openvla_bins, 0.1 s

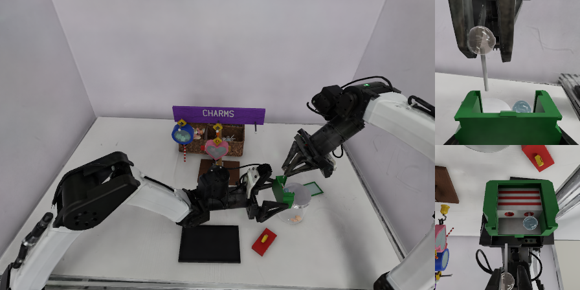R 178 59 622, -65 63 43, 13 65 -75, 13. L 163 131 662, 99 -5 14, 14 64 -75, 74. Camera 691, 2 -74 -67

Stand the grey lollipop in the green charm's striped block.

128 130 130 128 128 128 27 128 128 128 128 128 128 187
